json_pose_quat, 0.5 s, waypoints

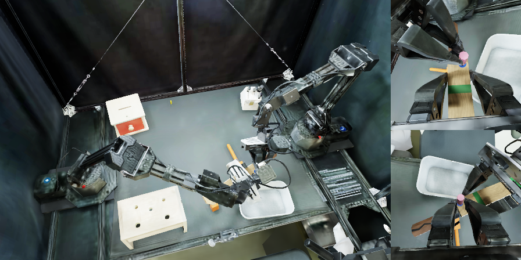R -158 -156 156, -58 14 -80, -5 98 20, 13. L -155 -124 123, 54 -60 -59, -84 -33 -43, 42. Camera -510 150 905, 60 -13 -79, -22 -97 -1
{"right": {"position": [-0.158, -0.156, 0.156], "rotation": [0.301, 0.052, -0.948, -0.090], "gripper": 0.013}, "left": {"position": [-0.155, -0.124, 0.123], "rotation": [0.060, 0.682, -0.577, 0.446], "gripper": 0.042}}

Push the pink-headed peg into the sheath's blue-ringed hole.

{"right": {"position": [-0.153, -0.155, 0.145], "rotation": [0.309, 0.053, -0.945, -0.088], "gripper": 0.000}, "left": {"position": [-0.155, -0.124, 0.121], "rotation": [0.061, 0.680, -0.579, 0.446], "gripper": 0.025}}
